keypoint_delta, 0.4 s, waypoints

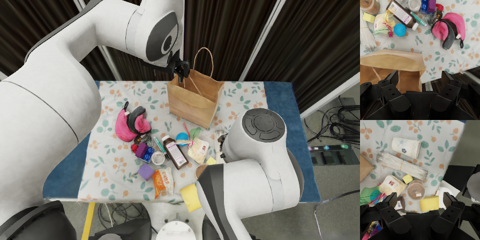R 145 631 113, 4 100 -2, 34 -3 -94, 85. L -51 558 399, -4 100 0, -94 -3 33, 80. Camera 882, -2 92 39, 100 2 0

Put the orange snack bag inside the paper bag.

R421559488451499470540500532 L342505413503503473514496530
